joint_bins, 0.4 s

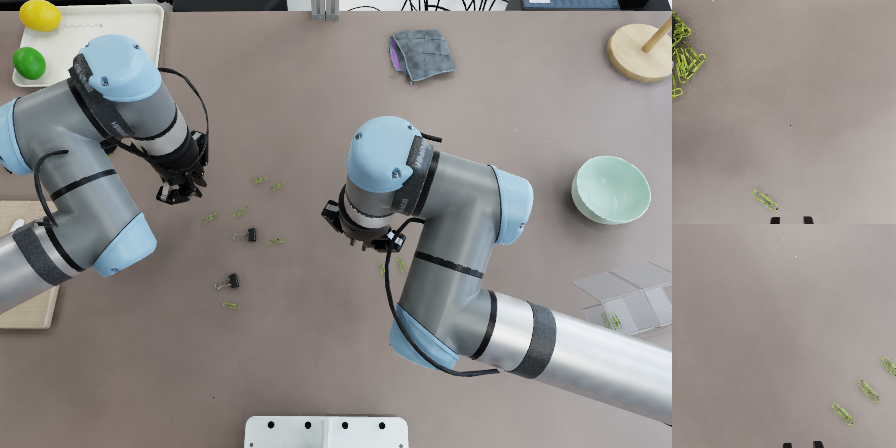R joints 27 -50 95 -94 108 99, 400 -58 92, 0 0 -100, -47 -88 0, 18. L joints -41 -122 -92 -94 -118 -129, 504 228 87, 0 0 -100, 94 -35 0, 18. Camera 181 -11 785, 34 -1 -94, -1 -100 1

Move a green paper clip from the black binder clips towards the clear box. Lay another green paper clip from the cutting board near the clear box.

126 182 56 145 126 163 51 105 143 141 111 114 109 51
